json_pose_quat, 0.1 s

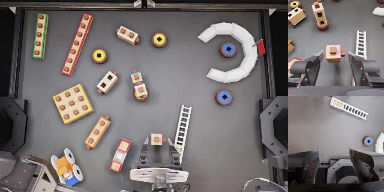R -94 -255 260, 5 20 -98, 99 9 7, 50. L -42 -43 70, 71 0 -71, -3 -100 -3, 54. Camera 3 0 712, 14 0 -99, 0 -100 0
{"right": {"position": [-0.094, -0.255, 0.260], "rotation": [0.048, -0.666, -0.738, -0.094], "gripper": 0.050}, "left": {"position": [-0.042, -0.043, 0.070], "rotation": [0.007, -0.923, 0.020, -0.383], "gripper": 0.054}}

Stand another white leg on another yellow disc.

{"right": {"rotation": [0.049, -0.667, -0.737, -0.094]}, "left": {"position": [-0.047, -0.042, 0.100], "rotation": [0.017, -0.930, 0.049, -0.365], "gripper": 0.056}}
